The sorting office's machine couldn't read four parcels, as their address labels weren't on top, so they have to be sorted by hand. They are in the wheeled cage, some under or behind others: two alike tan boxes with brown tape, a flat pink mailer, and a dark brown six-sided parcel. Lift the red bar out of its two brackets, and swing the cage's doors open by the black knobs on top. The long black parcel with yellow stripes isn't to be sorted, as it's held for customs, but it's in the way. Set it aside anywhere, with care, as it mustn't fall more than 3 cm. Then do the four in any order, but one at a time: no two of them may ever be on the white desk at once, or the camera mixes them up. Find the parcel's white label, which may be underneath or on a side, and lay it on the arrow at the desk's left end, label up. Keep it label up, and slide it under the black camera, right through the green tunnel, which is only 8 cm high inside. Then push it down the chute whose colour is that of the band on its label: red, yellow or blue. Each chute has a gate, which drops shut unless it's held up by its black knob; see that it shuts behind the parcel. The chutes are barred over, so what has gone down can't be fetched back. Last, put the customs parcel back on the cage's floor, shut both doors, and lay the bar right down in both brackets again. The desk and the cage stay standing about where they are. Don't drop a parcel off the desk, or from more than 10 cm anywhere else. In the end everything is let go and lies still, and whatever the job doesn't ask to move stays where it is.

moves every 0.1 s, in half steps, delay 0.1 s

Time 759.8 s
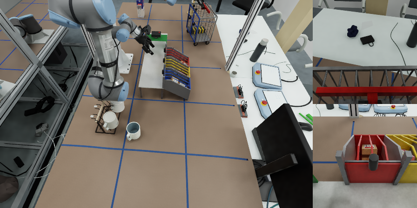C555 R498698511564577495492500400088 L612678644564576511517500401017

L500468500500500502483
L494422499
L488378498
L437372484
L389378470
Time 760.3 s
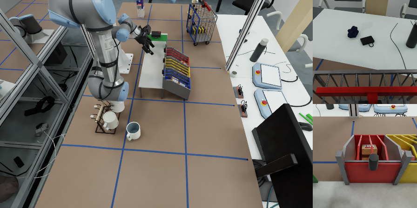C555 R498698511564577495492500400088 L611669644563577512517501401017

L339410456
L304440450
L293488446
L294524448
L350588463
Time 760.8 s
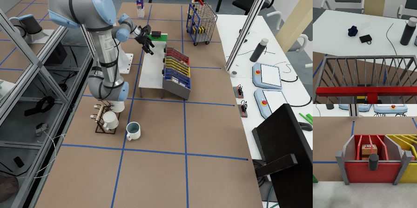C555 R498698511564577495492500400088 L586659636563577511517501401017

L408638477
L461660491
L496668499
L517652506
L527632509
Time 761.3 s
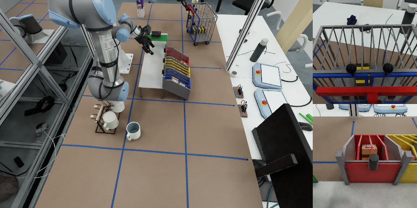C555 R498698511564577495492500400088 L576680633563577511517501401017

L527602509
L525580509
L517552506
L511530505
L506516503
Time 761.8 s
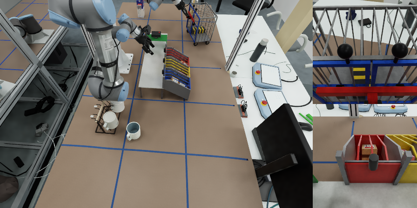C555 R498698511564577495492500400088 L579694634563577511517501401017

L504506501
hold
hold
hold
hold
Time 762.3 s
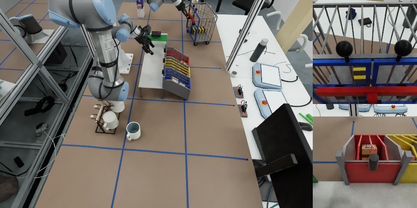C555 R498698511564577495492500400088 L580695634563577511517501401017

hold
L502504500
L504512499
L508516501
L510520501
L512518500
L512514500
L510512501
L510512501
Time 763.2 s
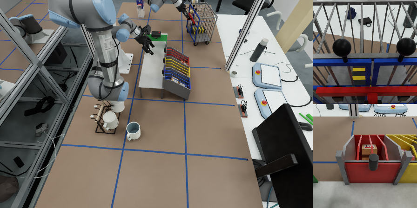C555 R498698511564577495492500400088 L581697634563577511517501401017

L506512501
L504514501
L502512502
L500508500
L500506500
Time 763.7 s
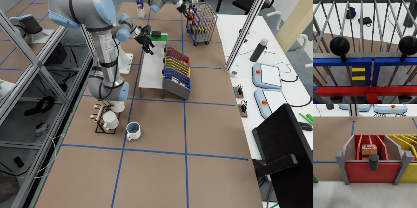C555 R498698511564577495492500400088 L582699634563577511517501401017

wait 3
L500508500
L500514500
L500518500
L500520500
L498516500500498500528
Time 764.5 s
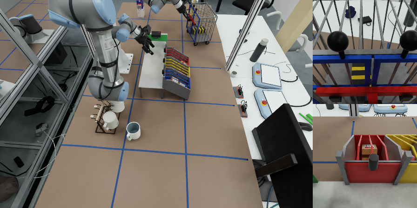C555 R498698511564577495492500400088 L582701634563577511517501401017

L498510500500498500528
L498506500500498500528
L498504500500500500528
L488494500500500500534
L480484499500500500519
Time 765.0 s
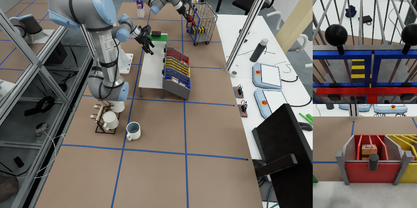C555 R498698511564577495492500400088 L582702634563577512518501402045

L453462494500500500539
L432442491500500500539
L420432488500500500533
L414426487500500500530
L428438489500500500518
